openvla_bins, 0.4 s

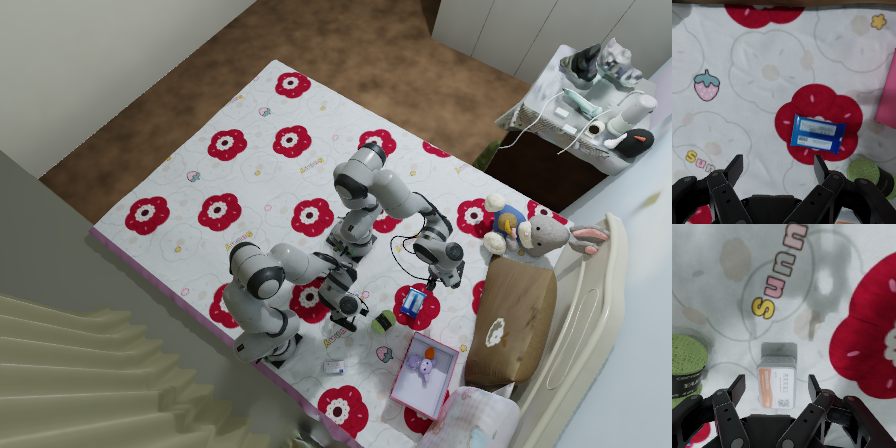R 79 383 1649, 9 25 97, -89 -42 19, 82. L 418 238 1584, 0 40 91, -34 86 -38, 89. Camera 1729, 0 -41 -91

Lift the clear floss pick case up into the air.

130 132 149 129 128 128 232 128 128 128 128 128 128 255
